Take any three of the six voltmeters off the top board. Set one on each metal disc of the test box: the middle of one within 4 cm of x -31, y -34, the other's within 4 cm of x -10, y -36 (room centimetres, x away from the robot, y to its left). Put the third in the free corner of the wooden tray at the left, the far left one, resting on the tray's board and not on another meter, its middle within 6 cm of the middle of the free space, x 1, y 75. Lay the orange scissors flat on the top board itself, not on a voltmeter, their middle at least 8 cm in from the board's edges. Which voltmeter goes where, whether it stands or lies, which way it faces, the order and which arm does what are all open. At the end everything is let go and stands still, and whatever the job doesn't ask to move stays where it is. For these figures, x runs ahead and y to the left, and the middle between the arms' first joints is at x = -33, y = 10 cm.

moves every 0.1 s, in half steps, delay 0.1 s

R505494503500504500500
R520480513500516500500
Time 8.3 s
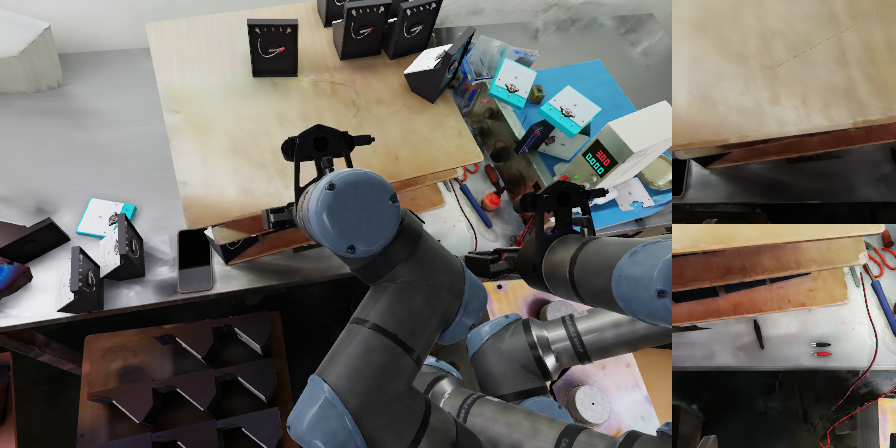C563 R572657317493588548598498518088 L503655332491588547598500518087

R543460525500532500500
R568440539500548500500
R589424550500562500500
R603416554500570500500
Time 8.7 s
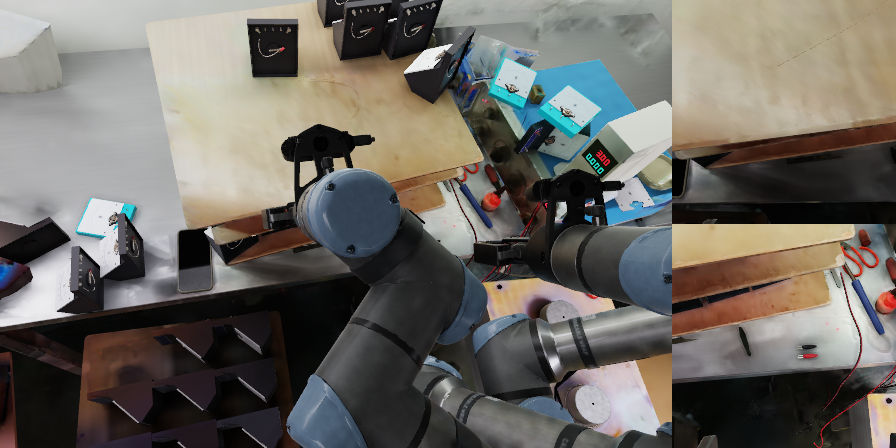C563 R578652320499588548600498504088 L503655332491588547598500518087

R607416552500572500500
R599424545500566500500
R580442535500552500500
R554462523500536500500
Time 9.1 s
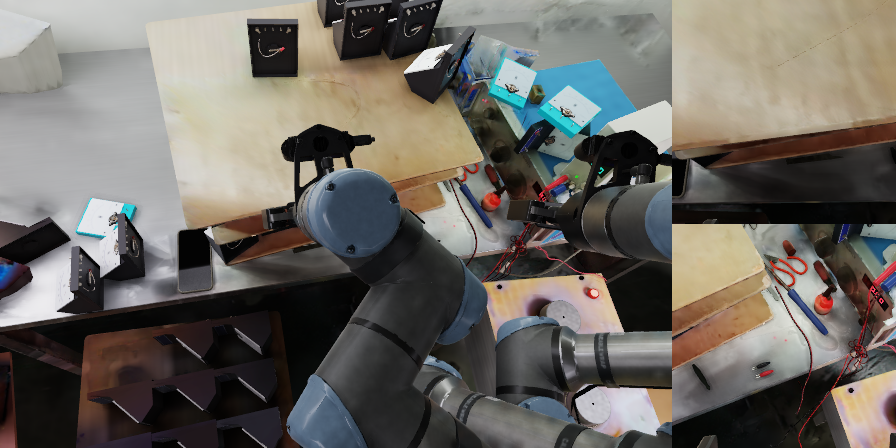C563 R590642327513588546597499476088 L503655332491588547598500518087

R532478513500522500500
R516488508498512499500
R507494504
R503496502
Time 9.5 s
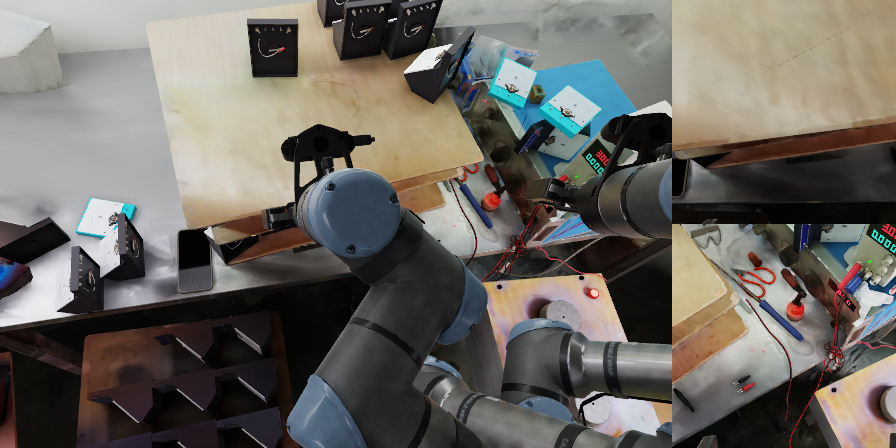C563 R594639328517588545594499467088 L503655332491588547598500518087

hold
hold
hold
hold
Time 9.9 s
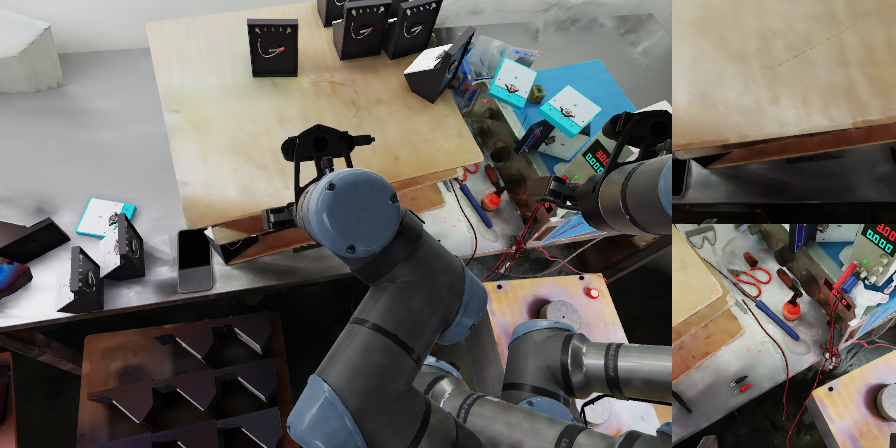C563 R595639328518588544594498466088 L503655332491588547598500518087

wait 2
L498496503499502502500
L491484511498508503500
L480464523496518507500
L470442540492532512500
L457422560489544517500
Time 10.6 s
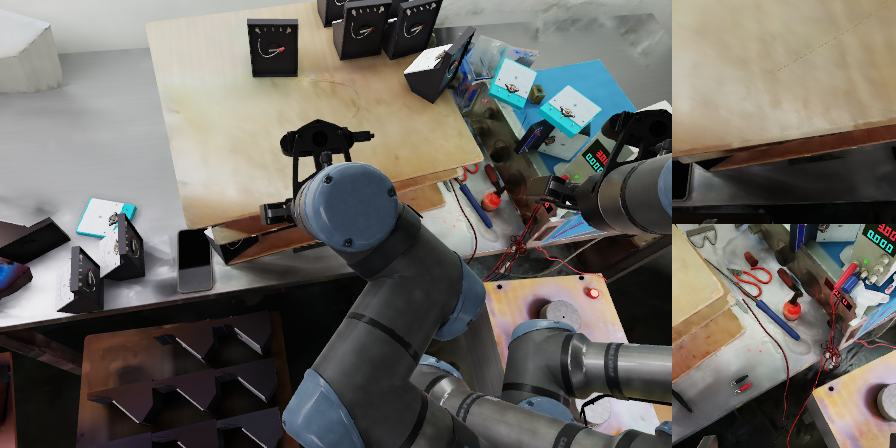C563 R594639328518588544594498467088 L501653333491588547599502515087

L444406580486558522500
L431396603483568527500
L423394627482580531500
L416400648481588533500
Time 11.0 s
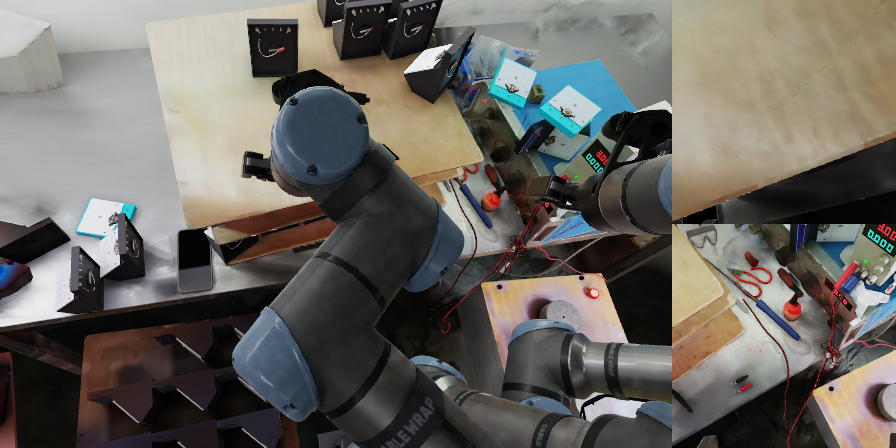C563 R594639328518588544594498467088 L494640343494590543599512489087

L415412669480594535500
L417428687480600535500
L425448701480602535500
L436470711480604535500
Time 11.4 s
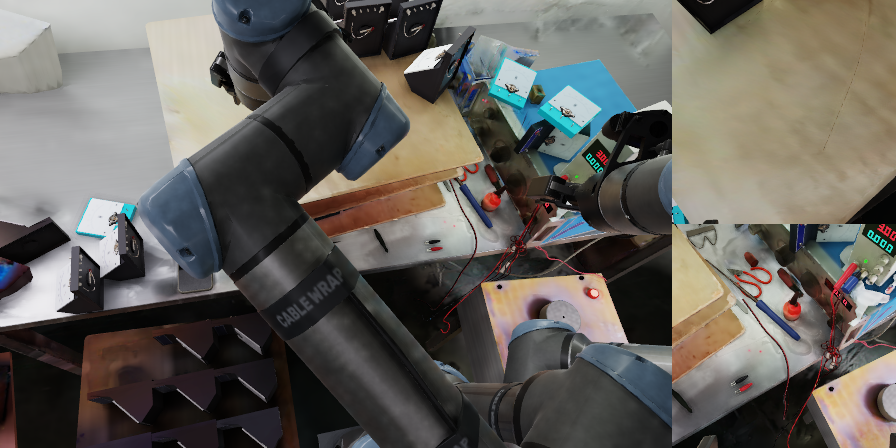C563 R594639328518588544594498467088 L483630363496593537584523450087

L448492714479602532500
L462512711480600530500
L476530703482596529500
L488544688484588525500
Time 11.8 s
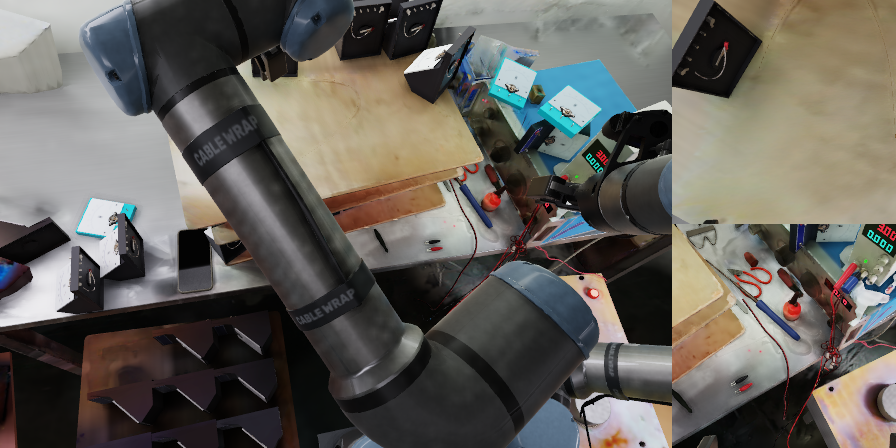C563 R594639328518588544594498466088 L477628389498595530552527419087

L499554668485580524500
L505556644488568518500
L509552615490556515500
L510540585493542510500
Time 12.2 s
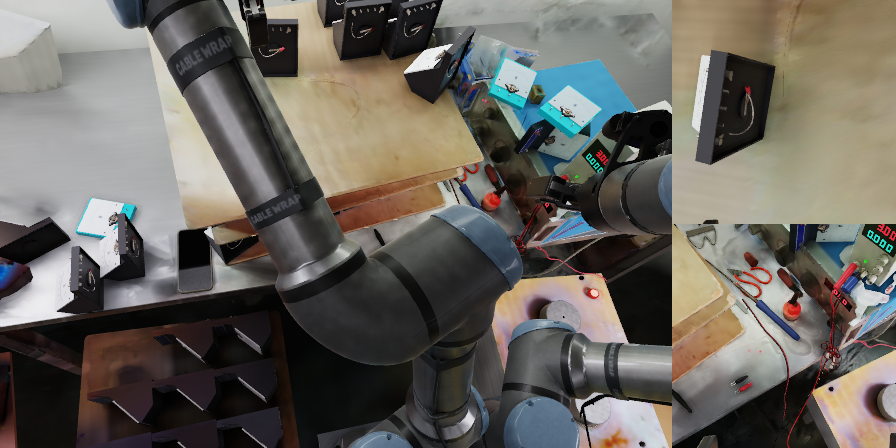C563 R595639328518588544594498466088 L476634408498597525521525406087

L507528555496526507500
L505518532497516505500
L504510517499508502500
L502506508
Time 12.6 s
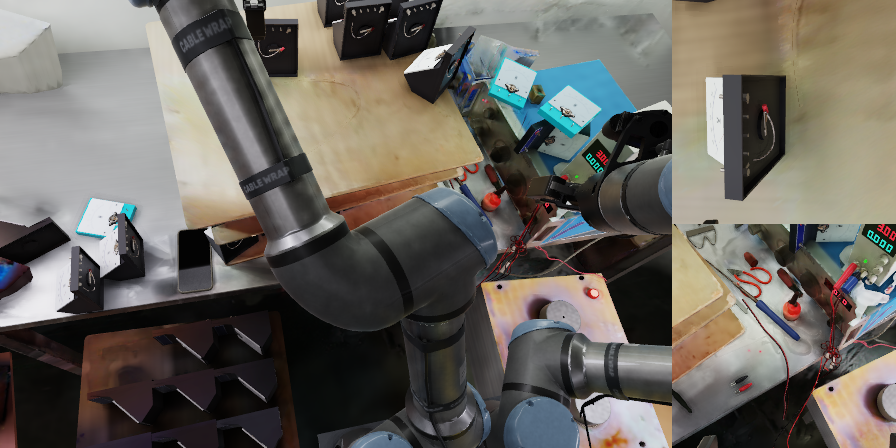C563 R595639328518588544594498466088 L477637414498597524510524403087

L502504504
hold
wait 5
L509540530496500500500
L535616582488500500500
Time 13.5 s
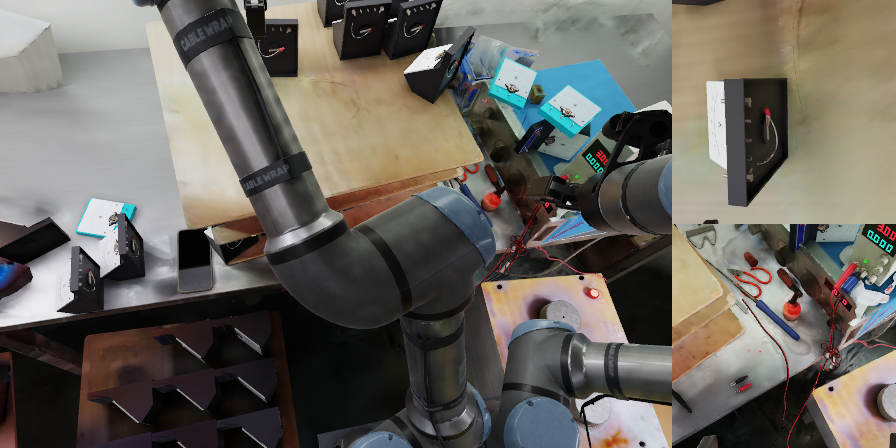C563 R595639328518588544594498466088 L478638415498597524509524403087

L552656607484500499500
L546636594486500500500
L536598566490500501500
L521554537
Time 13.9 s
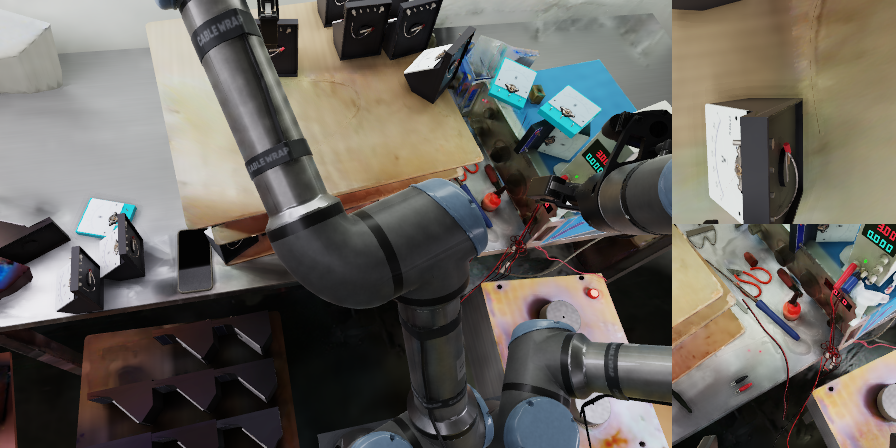C563 R595639328518588544594498466088 L483654427499598518509518402087

L510526518
L505510508
L501504503
hold
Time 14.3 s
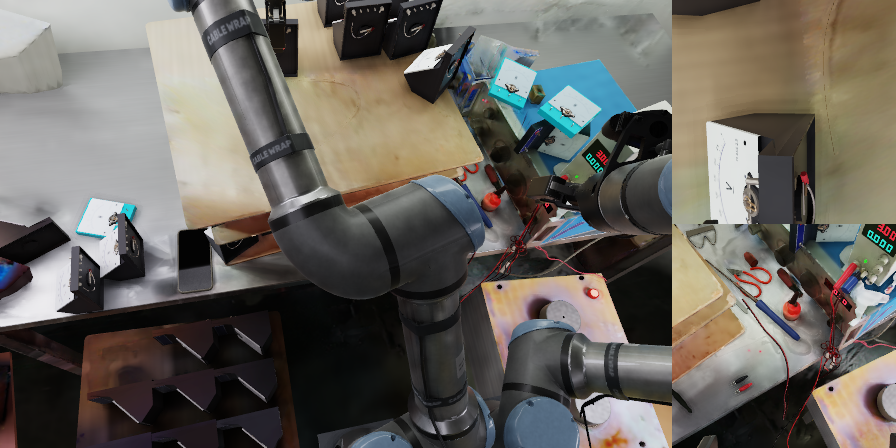C563 R595639328518588544594498466088 L484658429498599517509517402087

hold
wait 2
L498498499500500500460
L498498499500500500460
L498498499500500500460
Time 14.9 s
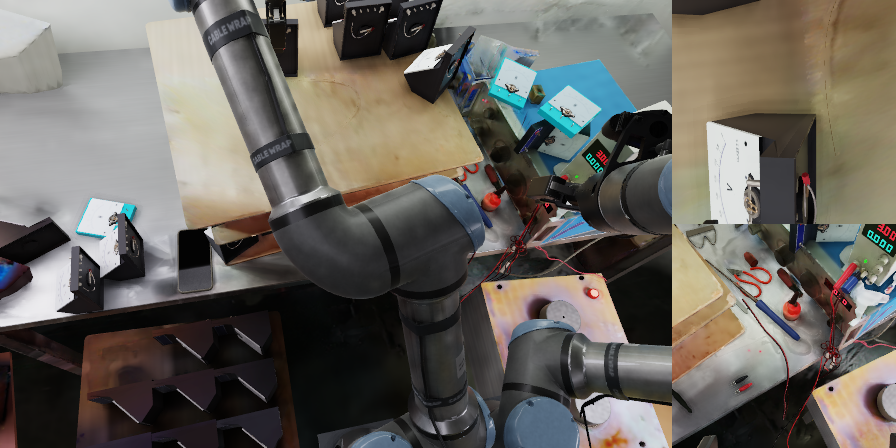C563 R595639328518588544594498466088 L484658429498599517509517402087

hold
L500498500500500500460
L500498500500500500460
L500498500500500500460
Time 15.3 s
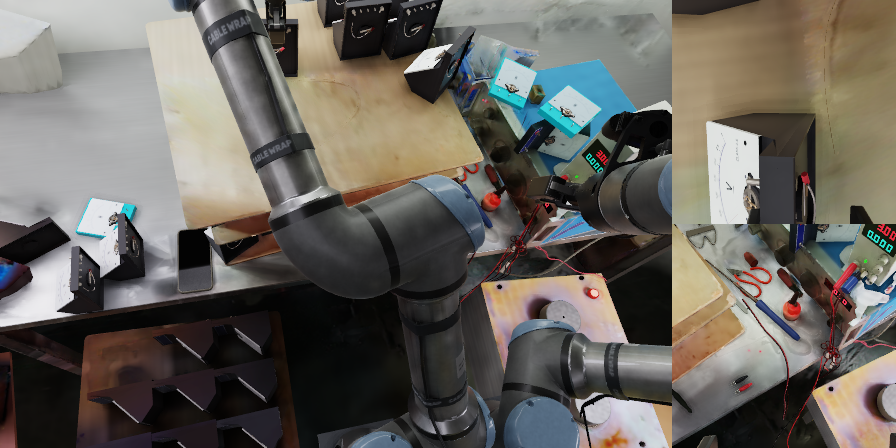C563 R595639328518588544594498466088 L484657429498599517509517402047

L500500500500500500460
L500502500500500500460
L500502500500500500472
L500502500500500500483
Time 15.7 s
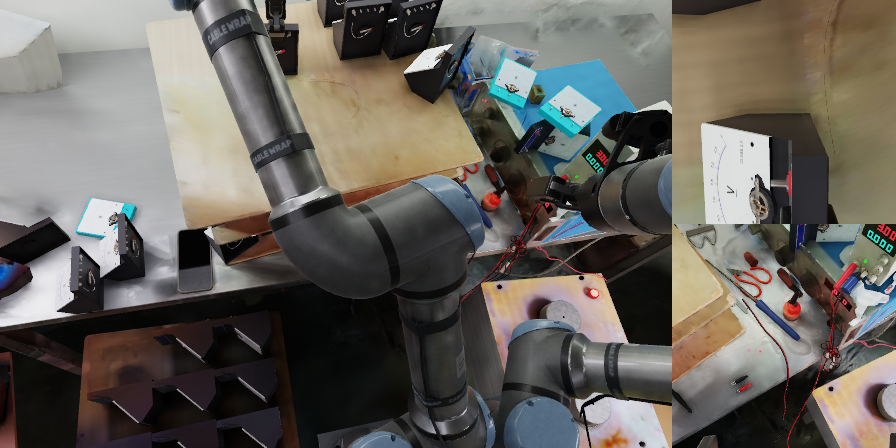C563 R595639328518588544594498466088 L484657429498599517509517402016

L500502500500500500484
L500502500500500500484
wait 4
L500490488
L501478477
L502446449
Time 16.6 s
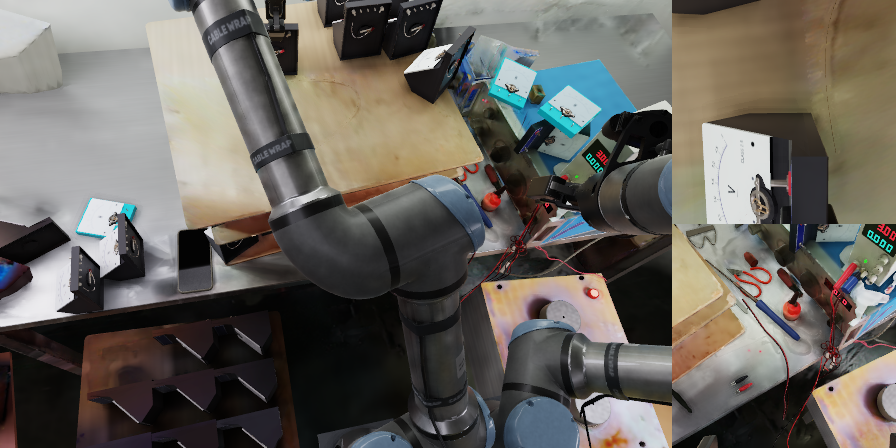C563 R595639328518588544594498466088 L484657429498599517509517402016

L502416423
L504390402
L502374390
L504368383
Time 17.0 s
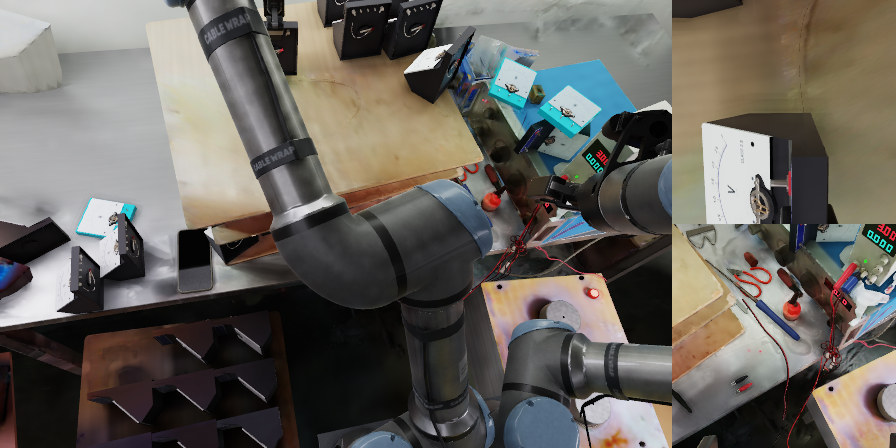C563 R595639328518588544594498466088 L484648419498599517509517402016

L503364381
L505394408
L504414427
L505432441
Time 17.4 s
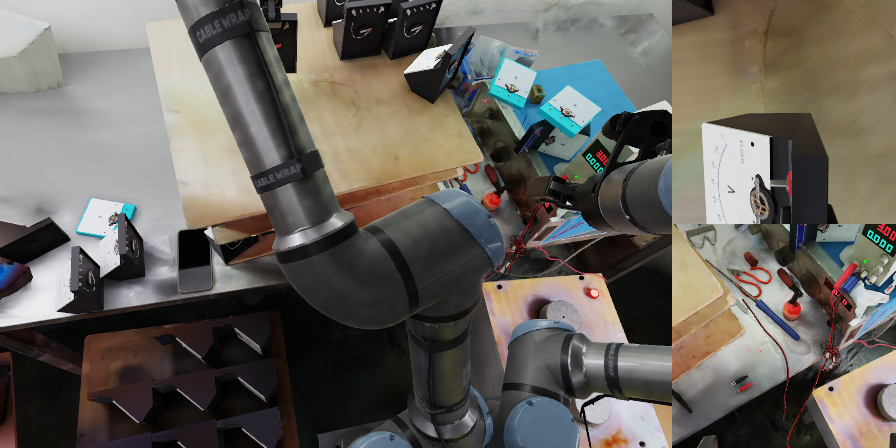C563 R595639328518588544594498466088 L484634407498599517509517402016

L503452459
L503466473
L503478485
L501486491
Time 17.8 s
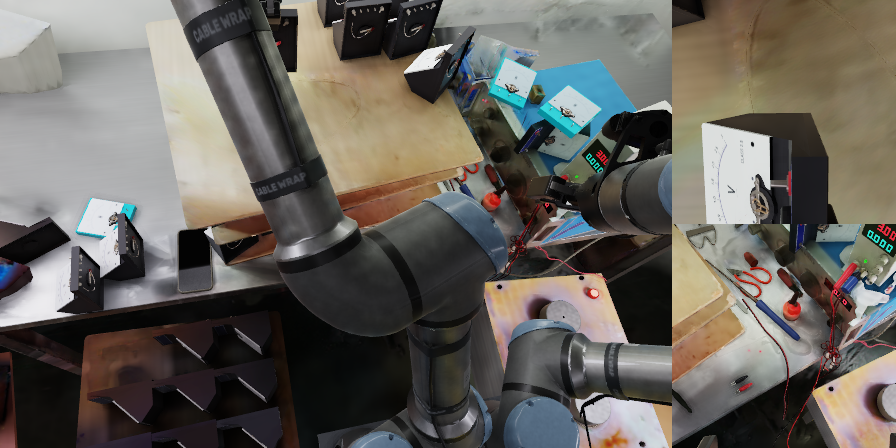C563 R595639328518588544594498466088 L484629403498599517509517402016

L502490494
L502492497
L502494497
L501496498
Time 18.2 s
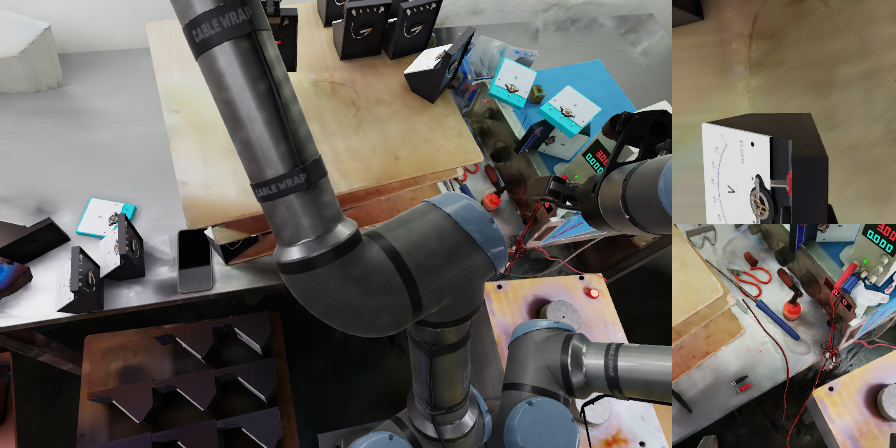C563 R595639328518588544594498466088 L484628402498599517509517402016

hold
hold
hold
hold
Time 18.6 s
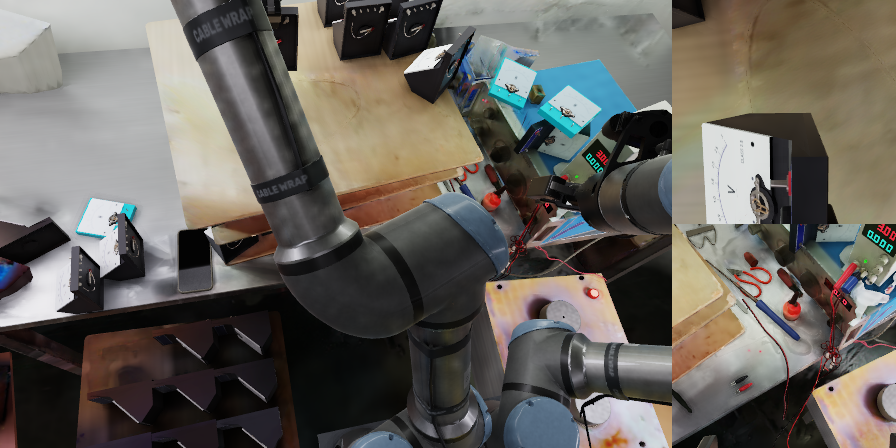C563 R595639328518588544594498466088 L484628402498599517509517402016

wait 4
L486504496
L445514481499498502490
L384532454496498502490
L313550417493496503490
L248574371492494505490
L287562384493496503490
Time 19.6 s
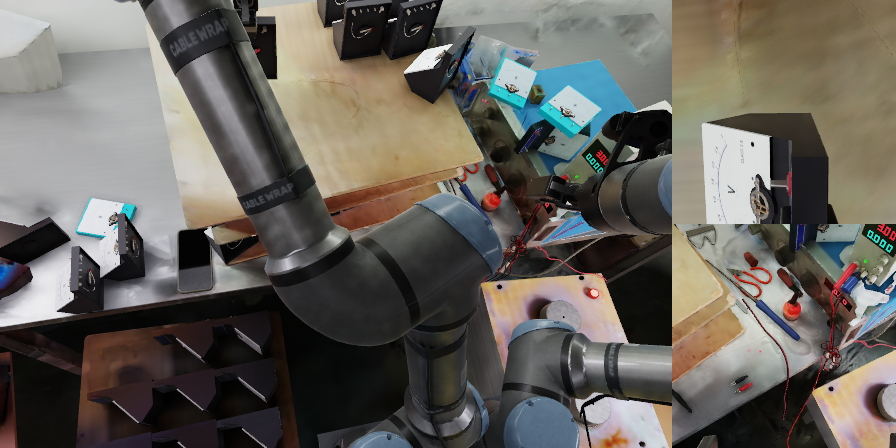C563 R595639328518588544594498466088 L469632396497599515510515402016

L256580340492494502490
L321560375494496501490
L286580322492494502490
L341562359494496501490
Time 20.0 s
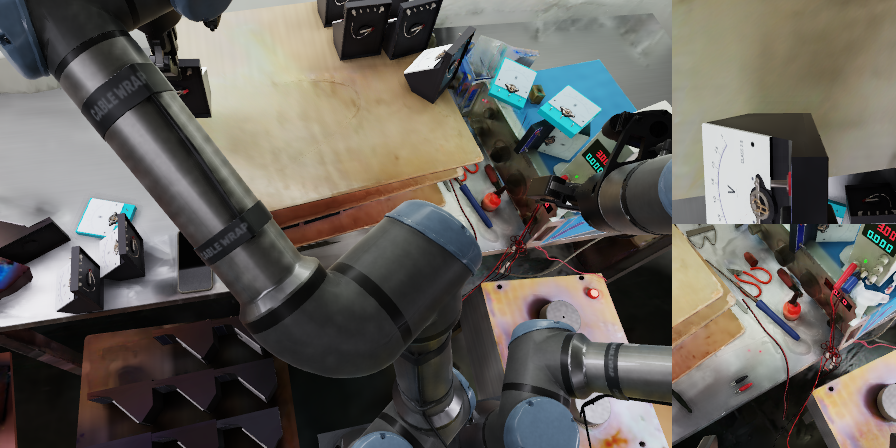C563 R595639328518588544594498466088 L442641379496599512512513402016

L307586297493496500490
L357568339493496500490
L331592275493496500490
L375572322494496498490
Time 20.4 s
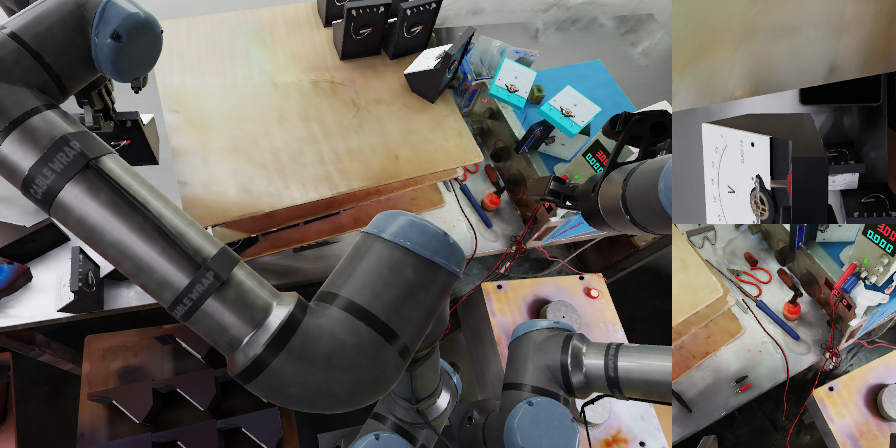C563 R595639328518588544594498466088 L421650358496599509514510401016

L360596262494496498490
L401574315494496498490
L397594262495496497490
L427572317495496497490
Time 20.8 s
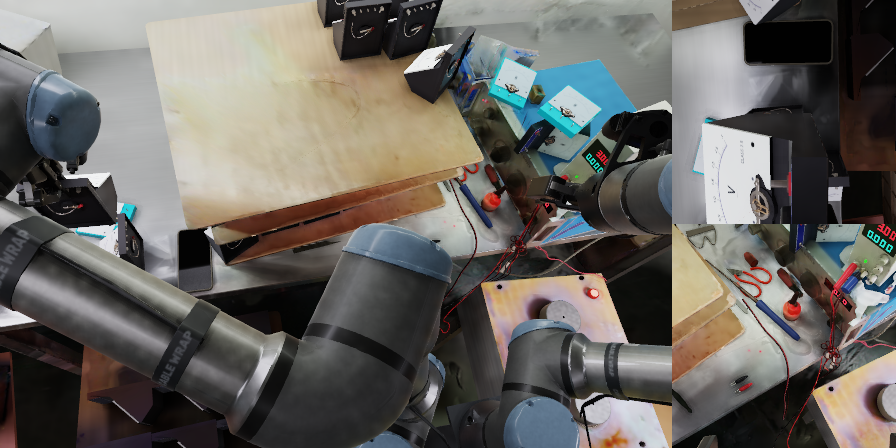C563 R595639328518588544594498466088 L405660333496600507515507401016

L429590274495496497490
L441598252495496497490
L456580298497496498490
L470582295498496496490
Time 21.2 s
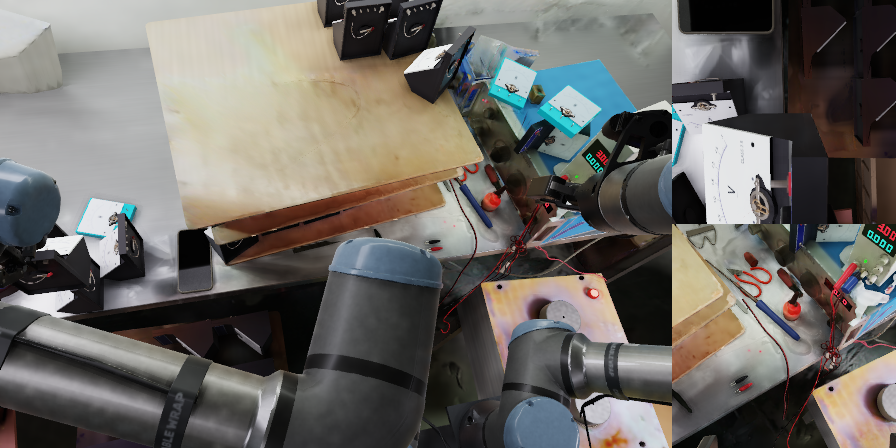C563 R595639328518588544594498466088 L396671306498600505517505402016

L486574319
L493560353
L498542396
L500524438
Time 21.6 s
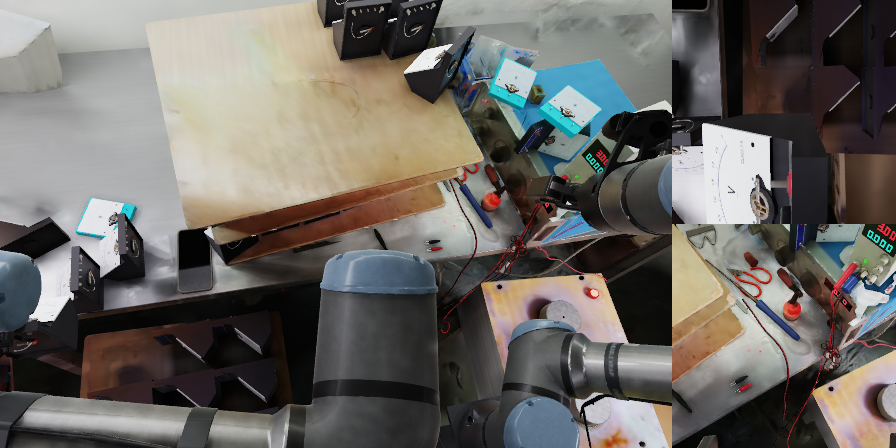C563 R595639328518588544594498466088 L394680285499600504518504402016

L502512468
L500506486
L502502494
hold
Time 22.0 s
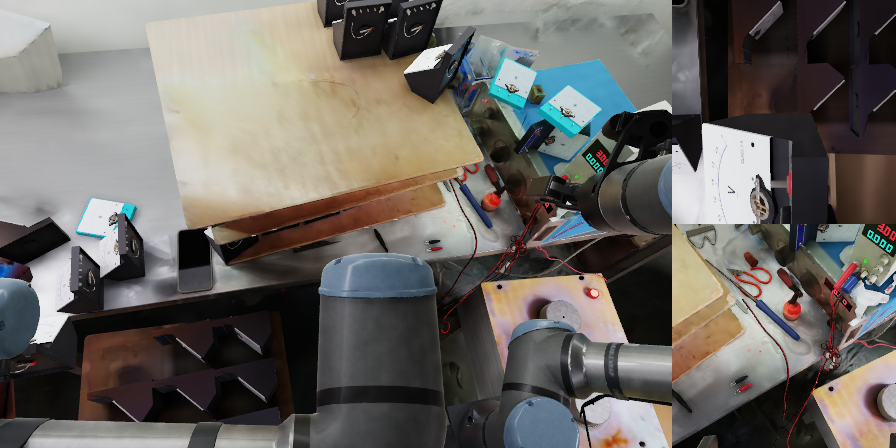C563 R595639328518588544594498466088 L394681282499600504518504402016

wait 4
L493512503
L480546506
L461600513
L446666520
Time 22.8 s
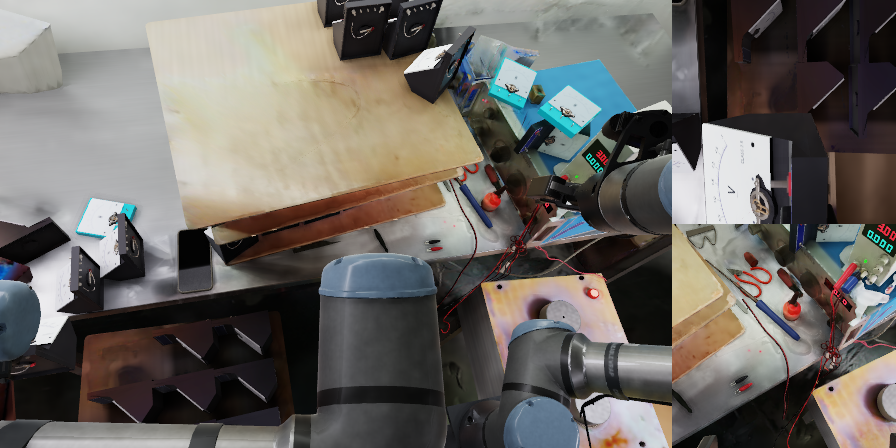C563 R595639328518588544594498466088 L393684281499600504518504402016

L439726528
L445776534
L461726527
L478750531
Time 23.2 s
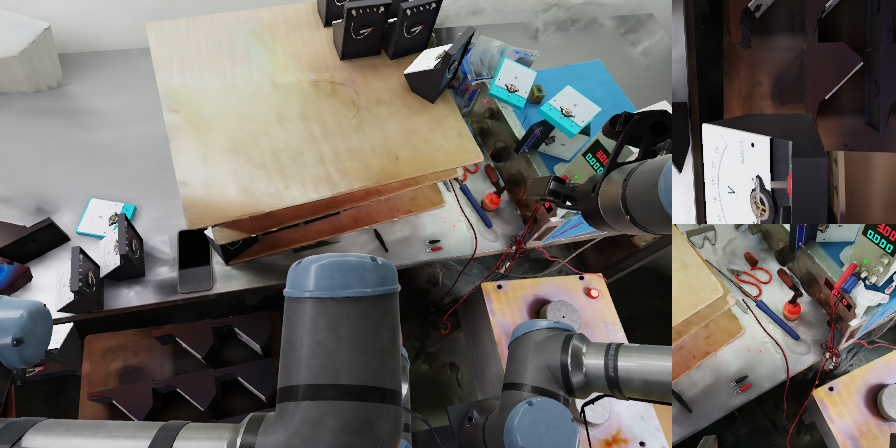C563 R595639328518588544594498466088 L386711285499600504518504402016

L497764531
L503712525
L519726526
L536724526
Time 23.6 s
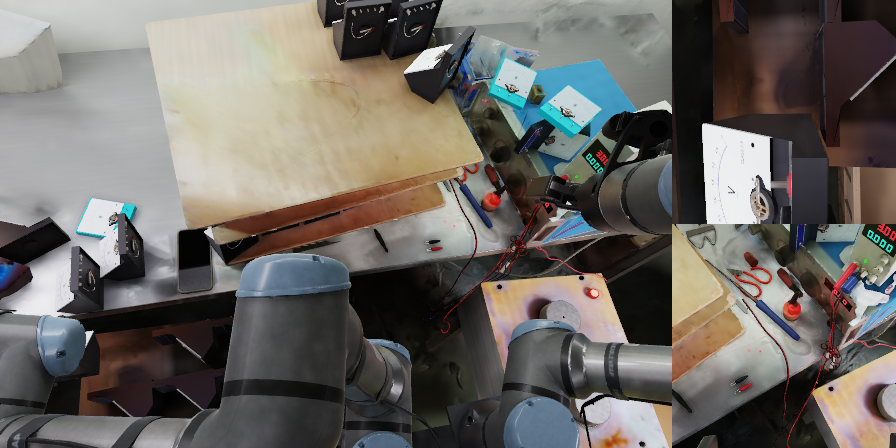C563 R595639328518588544594498466088 L385735287499600504518504402016

L549722524
L554702520
L550656515
L536604511
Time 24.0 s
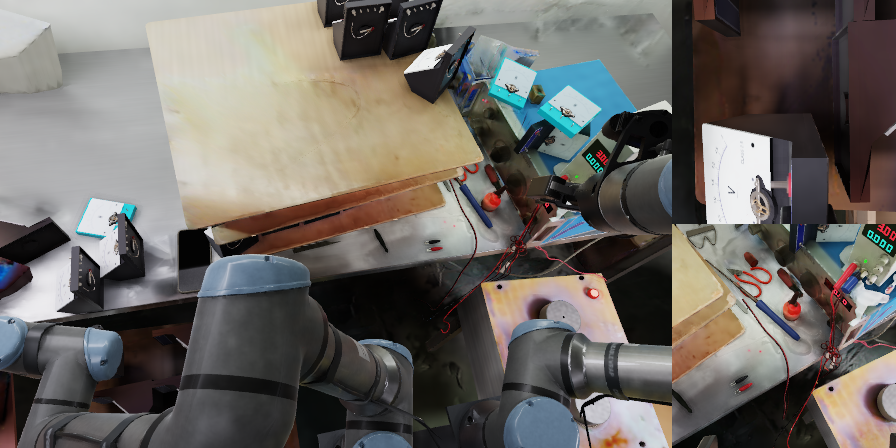C563 R595639328518588544594498466088 L390763290499600504518504402016

L525562506
L514534504
L508518503
L503510502
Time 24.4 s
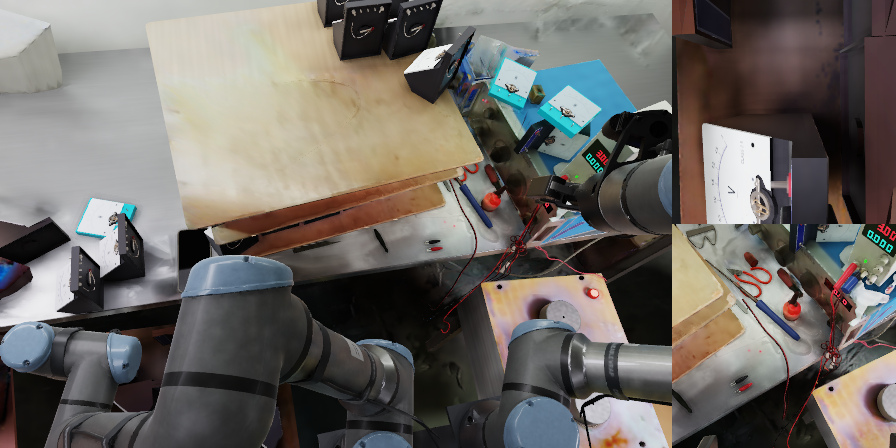C563 R595639328518588544594498466088 L392770291499600504518504402016

L502506501
L502504501
hold
hold
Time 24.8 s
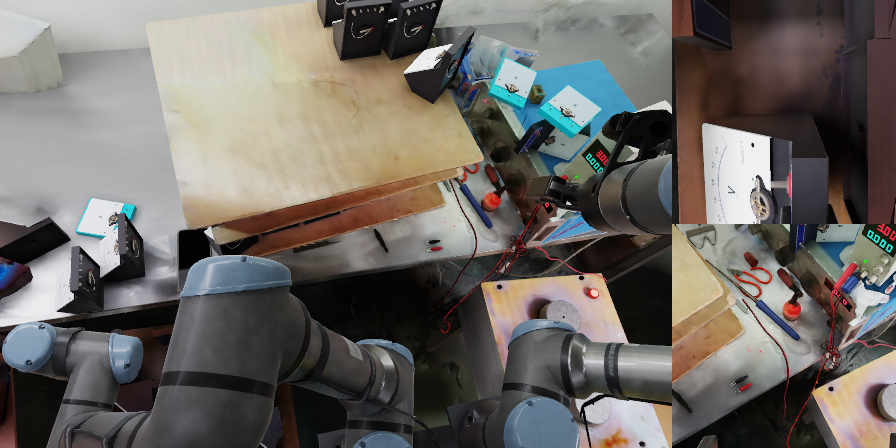C563 R594639328518588544594498466088 L393771291499600504518504402016

hold
L500502500
L500504500
L500506500
L500506500
L500504500
L500504500
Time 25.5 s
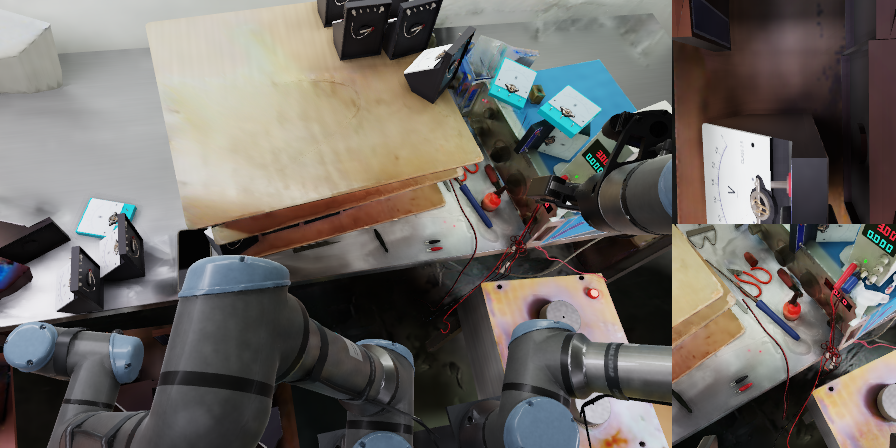C563 R594639328518588544594498466088 L393772291499600504518504402016

L500506500
L500506500
L500508500
L500506500
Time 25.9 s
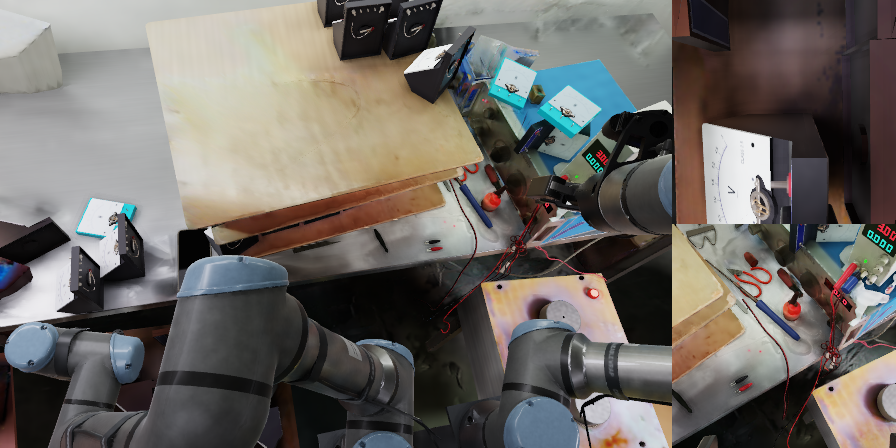C563 R594639328518588544594498466088 L393773291499600504518504402016

L500506500
L500500500
hold
L500498500
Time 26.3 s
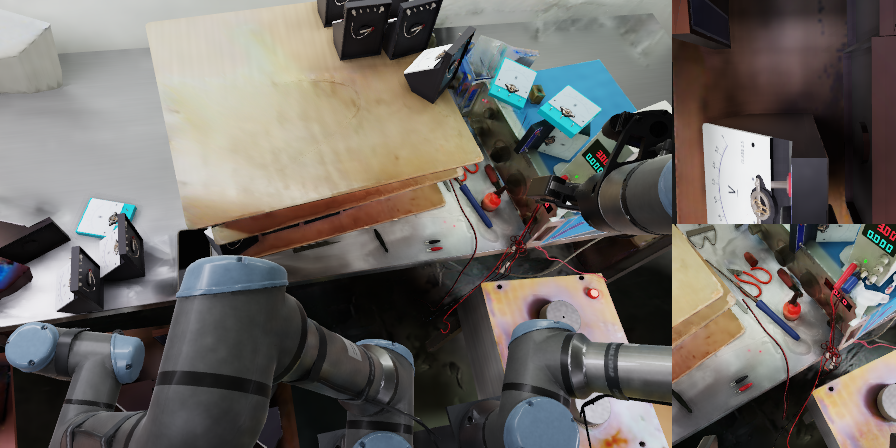C563 R594639328518588544594498466088 L392773291499600504518504402016

L501496498
L501494498
L500492500
L500490500
L498490499
L497492501
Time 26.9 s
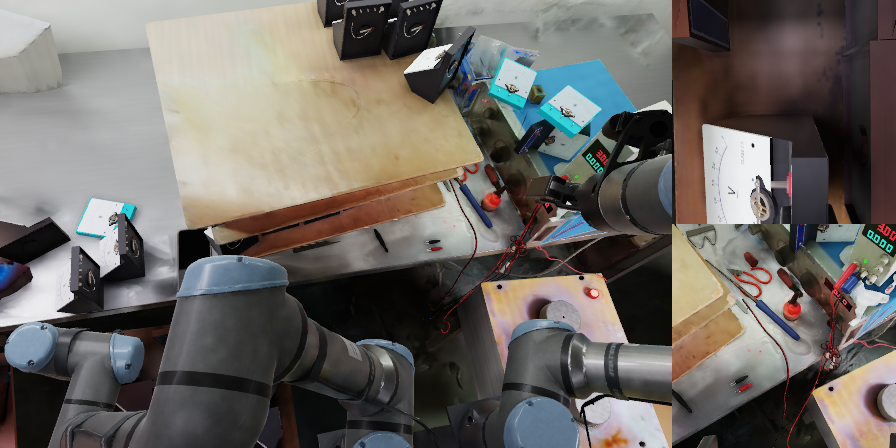C563 R594639328518588544594498466088 L393773291499600504518504402016

L496492500
L496494500501500503529
L497494501501500503529
L497496501499500502529
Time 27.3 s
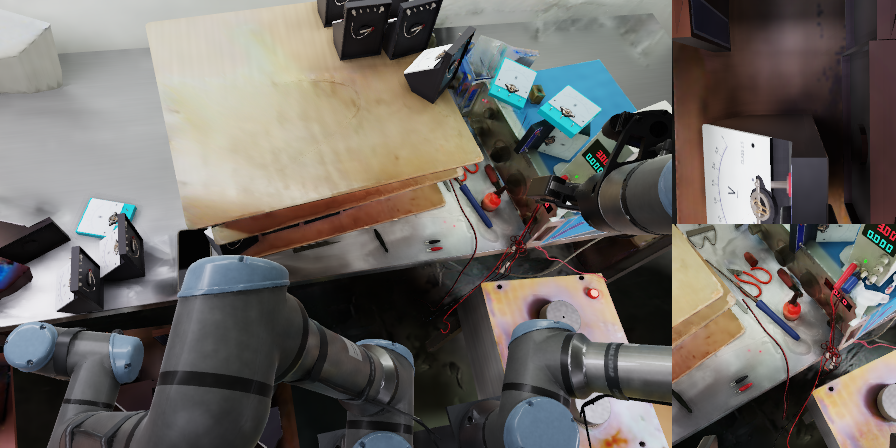C563 R594639328518588544594498466088 L393772291499600504518504402016

L498498499500500500529
L501500498500500500524
L503502499500500500508
hold
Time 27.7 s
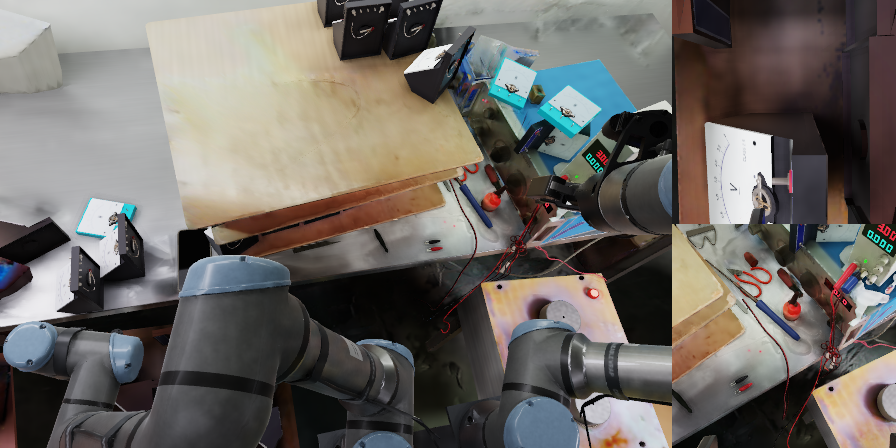C563 R594639328518588544594498466088 L392771291498600504518504402045

hold
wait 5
L500486500
L500470500
L500432500500500500540
